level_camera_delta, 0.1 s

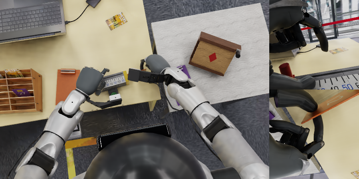R 30 1224 278, -49 86 -12, -25 -1 97, 0, tips 49 122 88, 41 127 115, 16 103 60, 2 115 66, -20 114 63. L -117 1163 243, 26 86 44, -36 51 -78, 46, tips 57 -102 112, 46 -161 112, 21 -111 51, 1 -118 56, -19 -119 55. Camera 1260, 0 99 16, 100 0 0

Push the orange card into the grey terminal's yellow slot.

R492500497500500500500t500500500i500500500r500500500 L498505498498500501504t500500500i500500500
